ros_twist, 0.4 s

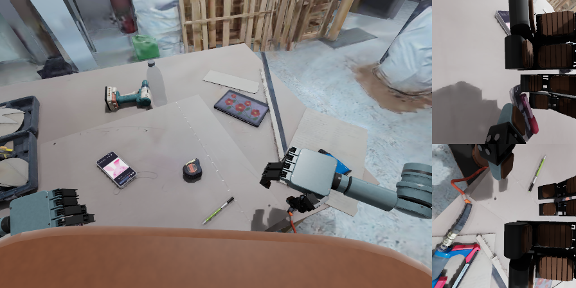R 325 -198 143, 2 -2 -100, -77 -64 0, 58, tips -74 -68 112, -85 -135 118, -63 -149 116, -14 -81 61, 5 -92 52. L 234 377 63, 25 -8 -97, 64 -73 22, 13, tips -68 82 99, -72 116 108, -42 105 95, -12 82 61, 8 92 53. Base. Camera 60 -2 687, 61 0 -79, 3 -100 3

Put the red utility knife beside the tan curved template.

right_twist: {linear: {x: 0.000, y: 0.000, z: 0.000}, angular: {x: 0.00, y: 0.00, z: 0.00}}
right_gripper: {position: 0.060}
right_thumb: {thumb_x: 0.000, thumb_y: 0.000, thumb_z: 0.000}
right_index: {index_x: 0.000, index_y: 0.000, index_z: 0.000}
right_middle: {middle_x: 0.000, middle_y: 0.000, middle_z: 0.000}
right_ring: {ring_x: 0.000, ring_y: 0.000, ring_z: 0.000}
right_little: {little_x: 0.000, little_y: 0.000, little_z: 0.000}
left_twist: {linear: {x: -0.004, y: -0.163, z: 0.014}, angular: {x: -0.38, y: -0.24, z: 0.47}}
left_gripper: {position: 0.010}
left_thumb: {thumb_x: 0.000, thumb_y: 0.000, thumb_z: 0.000}
left_index: {index_x: 0.000, index_y: 0.000, index_z: 0.000}
left_middle: {middle_x: 0.000, middle_y: 0.000, middle_z: 0.000}
left_ring: {ring_x: 0.000, ring_y: 0.000, ring_z: 0.000}
left_little: {little_x: 0.000, little_y: 0.000, little_z: 0.000}
cmd_vel: {linear: {x: 0.000, y: 0.000}, angular: {z: 0.000}}
